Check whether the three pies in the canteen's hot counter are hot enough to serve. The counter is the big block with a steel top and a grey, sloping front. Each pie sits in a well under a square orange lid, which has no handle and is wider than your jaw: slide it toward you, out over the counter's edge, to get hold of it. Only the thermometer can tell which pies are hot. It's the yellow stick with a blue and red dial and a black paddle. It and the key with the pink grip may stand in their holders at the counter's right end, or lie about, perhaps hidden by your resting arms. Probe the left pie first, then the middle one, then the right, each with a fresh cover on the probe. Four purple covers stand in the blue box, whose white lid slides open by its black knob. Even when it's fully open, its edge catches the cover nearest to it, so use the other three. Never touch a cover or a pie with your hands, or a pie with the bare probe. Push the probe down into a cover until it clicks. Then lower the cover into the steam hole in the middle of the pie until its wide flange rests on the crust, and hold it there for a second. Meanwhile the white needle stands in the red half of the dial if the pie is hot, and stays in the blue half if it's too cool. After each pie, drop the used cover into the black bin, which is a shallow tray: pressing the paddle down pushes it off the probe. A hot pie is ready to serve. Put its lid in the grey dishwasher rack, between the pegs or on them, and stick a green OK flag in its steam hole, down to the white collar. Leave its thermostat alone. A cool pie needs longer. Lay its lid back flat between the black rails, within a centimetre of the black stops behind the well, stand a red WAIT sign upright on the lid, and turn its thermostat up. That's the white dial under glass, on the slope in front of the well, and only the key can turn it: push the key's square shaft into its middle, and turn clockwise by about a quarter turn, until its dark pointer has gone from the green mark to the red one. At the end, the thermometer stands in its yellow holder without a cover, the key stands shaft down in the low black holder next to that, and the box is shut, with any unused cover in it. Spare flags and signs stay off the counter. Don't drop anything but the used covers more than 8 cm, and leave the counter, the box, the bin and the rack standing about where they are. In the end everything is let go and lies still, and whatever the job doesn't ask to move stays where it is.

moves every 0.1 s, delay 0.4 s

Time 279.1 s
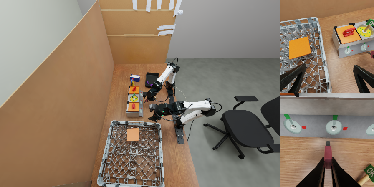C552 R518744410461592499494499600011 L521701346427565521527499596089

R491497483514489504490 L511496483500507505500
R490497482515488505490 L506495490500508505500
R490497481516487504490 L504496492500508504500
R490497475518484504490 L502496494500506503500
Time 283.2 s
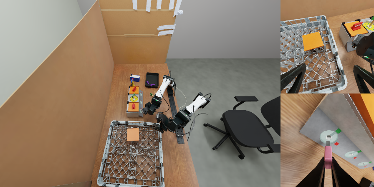C552 R512748387451584523449451571011 L529701329424561525530499595089

R494508500501502504490
R493511500502502504490
R493511501503502504490
R493511502503502504490
R492509501502501504490
R495508501
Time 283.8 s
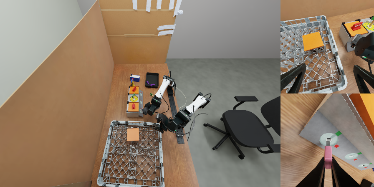C552 R510750386449583524451449571011 L529701329424561525530499595089

R497508502501501500490
R499508504
R498510505502501499490
R497512507
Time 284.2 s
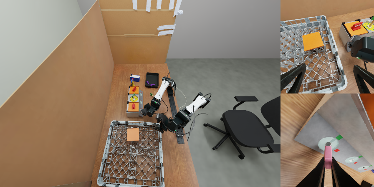C552 R508753387446580527454445570011 L529701329424561525530499595089

R496515508502502498490
R496515508502502498490
R496515508502502498490
R496514508502502498490
R496515508502502498490
R496515508502502498490
R496514508502502498490
R496515508502502498490
R496515508502502498490
R496514508502502498490
R496515508502502498490
R496515508502502498490
R499505506498503498490
R502496503493504498490
R501496504488508496490
R501496504484511495490
R501496504480514494490
R501496504478516495490
R502496503477519496490
R502497503477520497490
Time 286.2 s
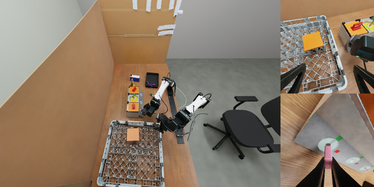C552 R507753387448582524455450574011 L529701329424561525530499595089

R502497502478521498490
R503497502478521498490
R503497502478521499490
R503497502478521498490
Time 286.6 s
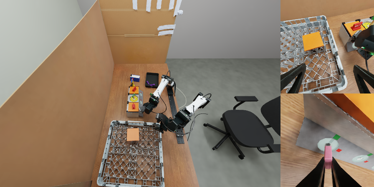C552 R507752387454588515466467588011 L529701329424561525530499595089

R503497502478522498490
R503497502478522498490
R503497502478521498490
R503497502478521498490
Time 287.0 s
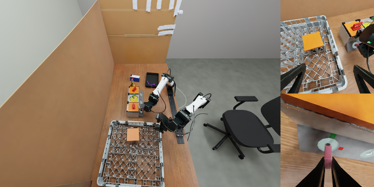C552 R507752387456590507483484597011 L529701329424561525530499595089

R503498502479521498490
R503498502479521497490
R503498502479521497490
R503498503478521497490
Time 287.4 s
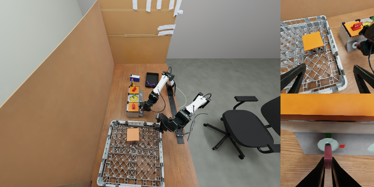C552 R507752387456590497502504600011 L529701329424561525530499595089

R503498503478521497490
R503498503479521497490
R503498503479520497490
R503498503479520497490
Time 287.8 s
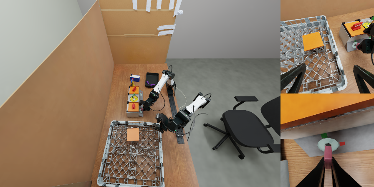C552 R507752387455589489521522595011 L529701329424561525530499595089

R503499503479520497490
R503499503479520497490
R503499503480519497490
R503499503481518497490
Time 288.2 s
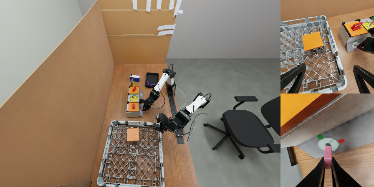C552 R507752386452586481538540584011 L529701329424561525530499595089

R503499504485515497490
R503499504488512497490
R503499504491508497490
R504499504494505497490
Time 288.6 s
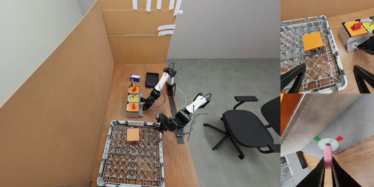C552 R507752386447581475551554567011 L529701329424561525530499595089

R504499504496503498490
R504499504497501498490
R503500500499498498490
R501500495501495498490
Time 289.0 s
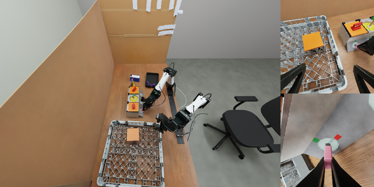C552 R507752386446580473558559557011 L529701329424561525530499595089

R504498494504492499490
R506497493506491499490
R514490497504492499490
R522483501502495499490
